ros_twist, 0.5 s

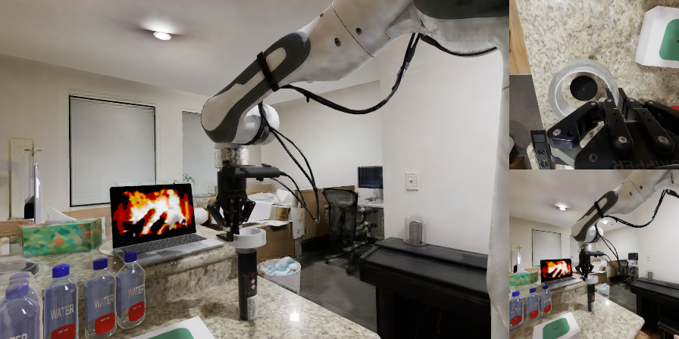R 523 0 222, -1 0 -100, 12 99 0, 13. Camera 39 399 377, 71 -70 2, -70 -71 -2

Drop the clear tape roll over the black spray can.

twist: {linear: {x: 0.000, y: 0.000, z: 0.000}, angular: {x: 0.00, y: 0.00, z: 0.00}}
gripper: {position: 0.000}
